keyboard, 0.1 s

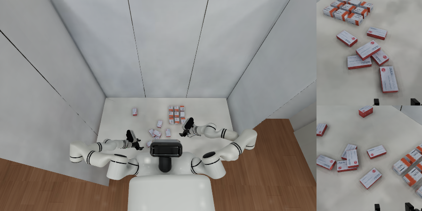R 165 1249 478, -42 86 29, 58 0 82, 48. L -173 1312 397, 51 82 24, 43 0 -90, 59. Camera 1396, -2 87 50, 100 2 0

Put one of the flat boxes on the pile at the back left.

R> a1 r2 s5 q1 L> d5 f5 s1
